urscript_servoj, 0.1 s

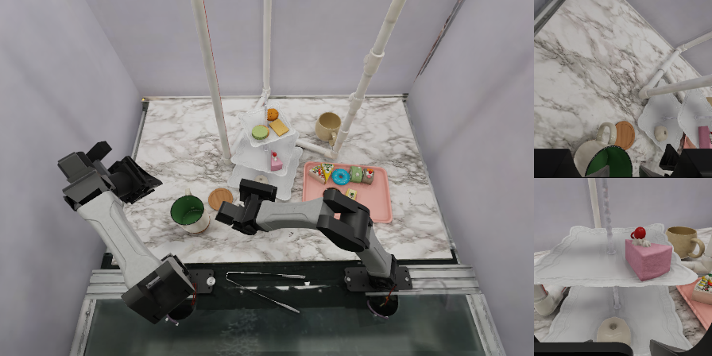R joints 71 123 85 -33 76 74, 282 54 82, 94 -23 -23, -25 -97 -5, 62. L joints 40 61 69 -70 38 -2, 210 344 243, 68 -23 -69, 31 -77 56, 32. Camera -167 42 961, 49 -1 -87, -1 -100 0
servoj([1.2472, 2.1446, 1.4761, -0.5775, 1.3219, 1.2869]) # right
rq_move(42) # right
servoj([0.7002, 1.0630, 1.2118, -1.2199, 0.6624, -0.0389]) # left
rq_move(144) # left

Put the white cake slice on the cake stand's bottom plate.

servoj([1.1973, 1.9625, 1.1480, -0.1929, 1.2286, 0.9172]) # right
